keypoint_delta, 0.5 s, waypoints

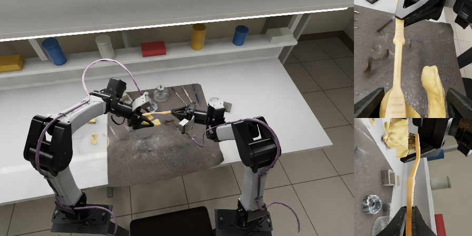R 6 755 514, -96 10 28, -3 -97 23, 5. L -96 755 478, 82 57 1, 19 -26 -95, 62. Camera 924, 2 84 54, 100 -2 0

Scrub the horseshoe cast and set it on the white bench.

R523499493504498516505509514 L500499500489515534513483462
